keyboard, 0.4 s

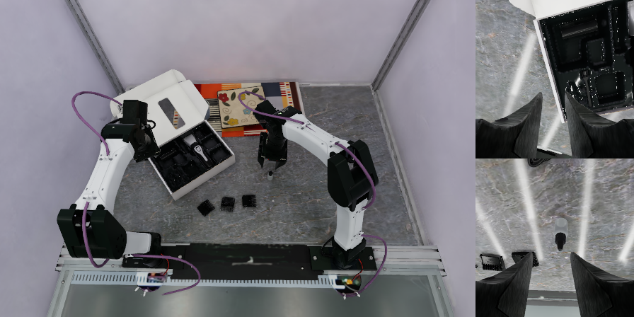R 82 860 464, -8 99 12, 99 9 -11, 44. L -318 781 464, -19 87 45, 93 1 37, 25. Camera 944, -3 87 49, 100 3 0

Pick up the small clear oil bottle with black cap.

R> x1
